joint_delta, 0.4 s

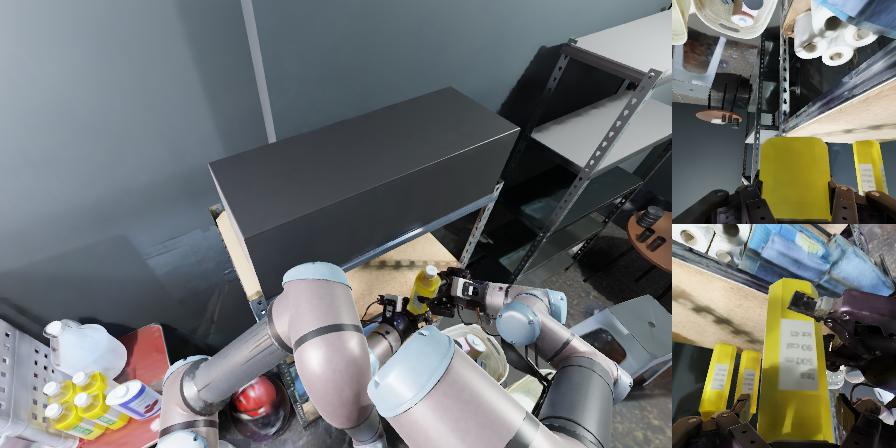R joints 39 -109 143 -95 -33 -124, 404 -238 178, 48 74 -47, -84 54 -1, 82. L joints 13 -43 124 -239 -58 -12, 404 -242 82, 69 -65 -31, 68 73 0, 55. Camera -80 -4 989, 66 1 -75, -1 -100 -2

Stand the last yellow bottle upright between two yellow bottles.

R482503532479529495499 L500500500500500500460
